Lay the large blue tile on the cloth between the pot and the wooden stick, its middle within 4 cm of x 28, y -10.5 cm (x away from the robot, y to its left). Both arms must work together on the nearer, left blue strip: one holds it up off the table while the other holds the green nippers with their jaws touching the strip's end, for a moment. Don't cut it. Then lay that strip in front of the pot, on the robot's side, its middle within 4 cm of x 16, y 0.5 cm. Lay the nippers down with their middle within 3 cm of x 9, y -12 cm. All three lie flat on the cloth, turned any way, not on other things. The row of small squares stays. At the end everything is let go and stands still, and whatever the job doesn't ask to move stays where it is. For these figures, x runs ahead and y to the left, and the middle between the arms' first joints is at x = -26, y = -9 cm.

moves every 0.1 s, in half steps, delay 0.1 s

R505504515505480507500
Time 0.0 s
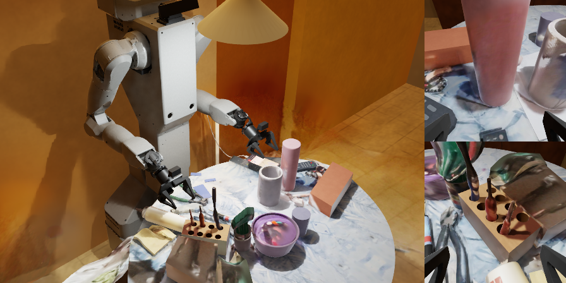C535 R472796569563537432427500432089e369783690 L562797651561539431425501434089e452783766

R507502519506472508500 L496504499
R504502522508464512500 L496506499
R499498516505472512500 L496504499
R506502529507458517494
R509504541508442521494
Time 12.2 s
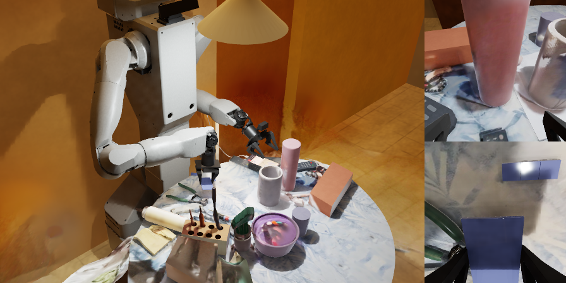C535 R490819626492599487598510515049e405752574 L562797651561539431425501434089e453783766

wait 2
R519500482501488499490 L482502487509506508487
R541500464505474497490 L466502475518512516487
R551500452504470496490 L454496467522514517480
R558494444503470494490 L461484465522514514486
R557494449504470496490 L460490470522514514480
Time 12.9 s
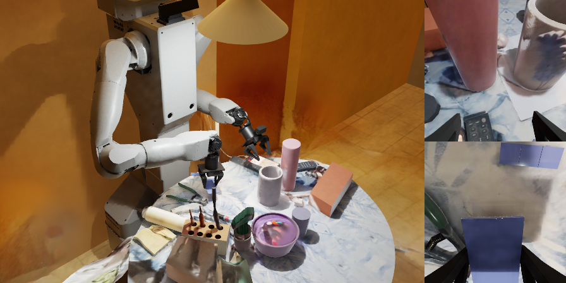C535 R496820621495599490594508533049e406751573 L554800647551555434421500439065e456784765

R555494450505470497490 L459492474522514514487
R555494450504470496490 L455502487525514514480
R537494468500484497490 L476492484515510508486e741474600
R535494473501482499490 L468500488523514510494e804454601
R546496469507472498490 L457508497526528510500e816432603
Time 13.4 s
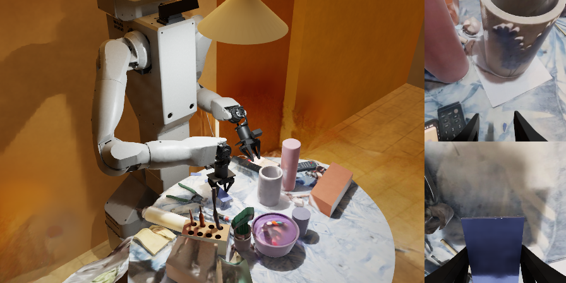C535 R507820609499600492584505554049e410745570 L546799641539567437416498446033e471786767

R556496456507470498490 L445514504527540508500e820410602
R558492447503472497490 L433522515529552507500e823386599
R560490451505470497490e530494500 L432530528531562504500e825366593
R554500457504470498490e532502507 L428534535533568502500e823348583
R546510464504474498490 L429536541533572502500e815338571
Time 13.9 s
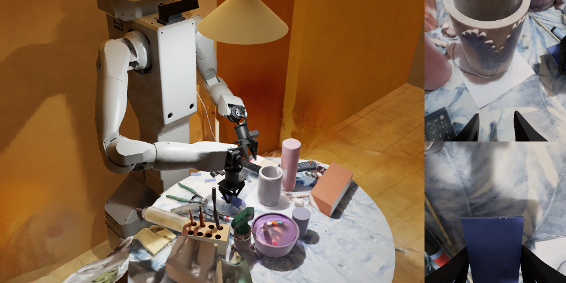C535 R519819599502600499567500574049e416742568 L540798637529570434409498458033e497781776

R527516482504482501490 L437536546531566501500e793336556
R516520491501492501490 L443538551531566498500e780330544
R512522495 L449536554530564497500e760332534
R510524498 L458536556528560498500e735336523
R507518498 L469532555525554499500e706348516
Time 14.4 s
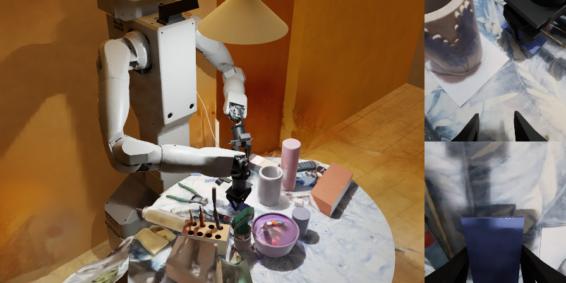C535 R525824594502600501559498581049e421743570 L530800636513574434402500480033e523770780

R501514501 L477528552522548496500e678360509
R502512504 L487524547520542496500e649376502
R503510503 L494518540515536495500e620394498
R503510503 L500510530511528494500e593416492
R503510503 L501502517507524495500e566438489
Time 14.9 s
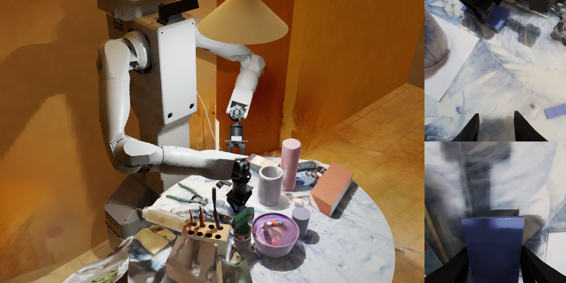C535 R525827593502600501559498581049e422744571 L523804642497580440400501507033e546754781

R503506503 L506496505503514497500e542460489
R502504504 L512492495
L508494494
hold
hold
